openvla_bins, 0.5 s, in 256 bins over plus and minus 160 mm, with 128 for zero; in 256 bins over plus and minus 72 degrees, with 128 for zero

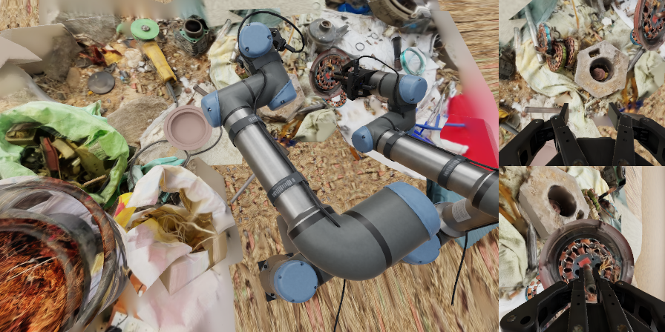R 328 -333 1049, -47 -38 80, -11 -87 -48, 15. L 30 -294 940, 6 -4 100, 84 54 -3, 63. Camera 1051, 12 -29 -95

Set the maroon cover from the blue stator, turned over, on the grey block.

79 146 106 179 114 137 0 198 93 119 139 167 162 184
